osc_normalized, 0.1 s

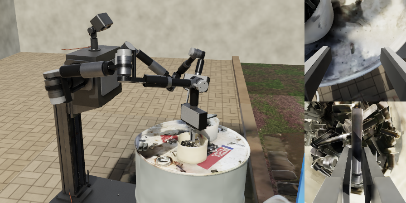R 616 -183 106, 0 0 -100, 76 -65 0, 7. L 511 209 152, -9 -49 -87, -98 18 0, 44. Camera 945 -1680 856, -32 88 -34, 94 34 0

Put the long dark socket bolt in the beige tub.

[0.002, 0.001, -0.016, 0.000, 0.000, 0.000, 1.00, 0.000, 0.000, 0.000, 0.000, 0.000, 0.000, -0.04]
